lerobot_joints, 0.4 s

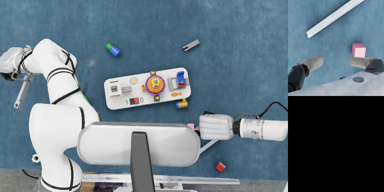R joints 64 -78 -41 -78 -111 76 -25, 252 -180 74, -1 1 -100, -6 100 1, 43, tips -3 89 131, -16 125 153, -14 79 81, -30 80 71, -46 83 61. L joints -116 -76 61 -74 28 -39 -73, 410 386 221, -1 -25 -97, 36 90 -24, 9, tips -2 95 117, 20 107 143, 18 80 82, 34 81 71, 54 79 71. Camera 199 41 1120, 15 0 -99, 1 -100 0
{"right_j1.pos": 64.1, "right_j2.pos": -78.4, "right_j3.pos": -40.5, "right_j4.pos": -78.4, "right_j5.pos": -111.1, "right_j6.pos": 76.2, "right_j7.pos": -25.2, "right_grip.pos": 44, "right_thumb_x.pos": -2.6, "right_thumb_y.pos": 88.7, "right_thumb_z.pos": 131.5, "right_index_x.pos": -15.6, "right_index_y.pos": 125.5, "right_index_z.pos": 152.5, "right_middle_x.pos": -13.9, "right_middle_y.pos": 79.2, "right_middle_z.pos": 80.8, "right_ring_x.pos": -30.3, "right_ring_y.pos": 79.7, "right_ring_z.pos": 70.6, "right_little_x.pos": -45.9, "right_little_y.pos": 83.1, "right_little_z.pos": 61.0, "left_j1.pos": -115.9, "left_j2.pos": -76.1, "left_j3.pos": 60.9, "left_j4.pos": -74.1, "left_j5.pos": 28.2, "left_j6.pos": -38.5, "left_j7.pos": -72.5, "left_grip.pos": 10, "left_thumb_x.pos": -2.0, "left_thumb_y.pos": 94.5, "left_thumb_z.pos": 116.7, "left_index_x.pos": 20.5, "left_index_y.pos": 107.3, "left_index_z.pos": 142.9, "left_middle_x.pos": 18.0, "left_middle_y.pos": 79.6, "left_middle_z.pos": 81.5, "left_ring_x.pos": 33.5, "left_ring_y.pos": 80.8, "left_ring_z.pos": 70.6, "left_little_x.pos": 54.3, "left_little_y.pos": 79.0, "left_little_z.pos": 70.8}

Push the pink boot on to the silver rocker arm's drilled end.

{"right_j1.pos": 66.3, "right_j2.pos": -81.0, "right_j3.pos": -38.4, "right_j4.pos": -80.6, "right_j5.pos": -107.9, "right_j6.pos": 72.3, "right_j7.pos": -27.1, "right_grip.pos": 41, "right_thumb_x.pos": -2.6, "right_thumb_y.pos": 88.7, "right_thumb_z.pos": 131.5, "right_index_x.pos": -15.5, "right_index_y.pos": 126.1, "right_index_z.pos": 152.6, "right_middle_x.pos": -13.9, "right_middle_y.pos": 79.2, "right_middle_z.pos": 80.8, "right_ring_x.pos": -30.3, "right_ring_y.pos": 79.7, "right_ring_z.pos": 70.6, "right_little_x.pos": -45.9, "right_little_y.pos": 83.1, "right_little_z.pos": 61.1, "left_j1.pos": -115.9, "left_j2.pos": -76.1, "left_j3.pos": 60.9, "left_j4.pos": -74.1, "left_j5.pos": 28.2, "left_j6.pos": -38.5, "left_j7.pos": -72.5, "left_grip.pos": 0, "left_thumb_x.pos": -1.9, "left_thumb_y.pos": 94.4, "left_thumb_z.pos": 116.8, "left_index_x.pos": 20.4, "left_index_y.pos": 106.8, "left_index_z.pos": 142.7, "left_middle_x.pos": 18.0, "left_middle_y.pos": 79.6, "left_middle_z.pos": 81.5, "left_ring_x.pos": 33.5, "left_ring_y.pos": 80.8, "left_ring_z.pos": 70.6, "left_little_x.pos": 54.3, "left_little_y.pos": 79.0, "left_little_z.pos": 70.8}
